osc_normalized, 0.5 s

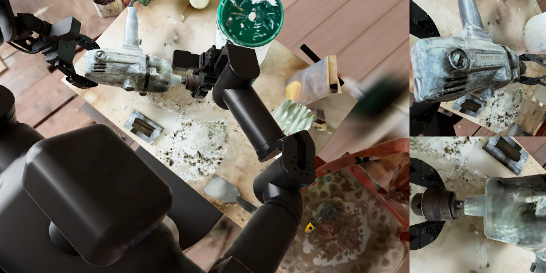R 378 123 40, -21 28 -94, 81 59 -1, 56. L 211 365 121, 20 -51 -84, -80 -58 16, 98. Camera 160 -88 1017, 10 8 -99, 62 -78 0

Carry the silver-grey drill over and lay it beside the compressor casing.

[-0.096, -0.207, 0.023, 0.000, -0.004, -0.108, 0.71, 0.004, -0.148, 0.023, -0.004, 0.009, -0.102, -0.08]
